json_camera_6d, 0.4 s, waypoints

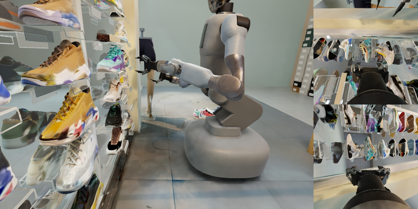R -50 -269 1392, -96 -26 -10, 27 -93 -23, 103. L -143 -272 1119, -86 -18 49, -2 95 32, 80. Camera 831, 0 -95 -30
{"right": {"position": [-0.050, -0.269, 1.392], "rotation": [0.036, 0.249, -0.968, 0.274, -0.934, -0.230], "gripper": 0.103}, "left": {"position": [-0.143, -0.272, 1.119], "rotation": [0.518, -0.268, 0.812, -0.016, 0.946, 0.322], "gripper": 0.080}}

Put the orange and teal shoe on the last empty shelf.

{"done": true}
